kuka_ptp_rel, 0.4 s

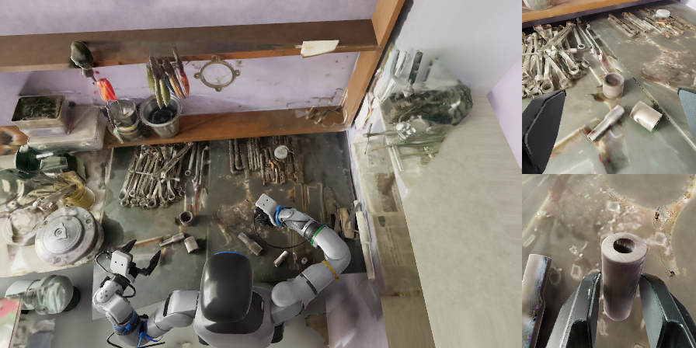R joints -83 -68 79 -8 85 32 15, 320 -73 70, 35 58 -73, 84 -55 -4, 27. L joints 16 46 94 -44 -37 81 -79, 164 273 195, 89 -38 -27, -38 -92 3, 82. Camera -105 -47 1119, 49 -2 -87, -1 -100 2

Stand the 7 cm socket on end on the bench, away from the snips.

R: PTP_REL {A1 11.27, A2 12.63, A3 -5.01, A4 13.42, A5 -11.23, A6 -16.80, A7 9.07}
R: GRIP(13.4)
